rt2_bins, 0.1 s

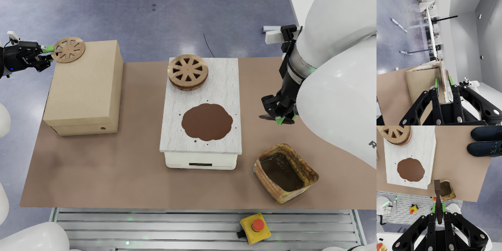R 290 -187 341, 4 2 -100, 20 -98 -1, 20. L 701 530 124, 25 -97 0, 1 0 100, 36. Camera -11 0 869, 47 4 -88, 0 -100 -4

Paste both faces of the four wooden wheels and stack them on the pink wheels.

0 128 128 128 128 128 128 255 127 128 127 128 128 129 254
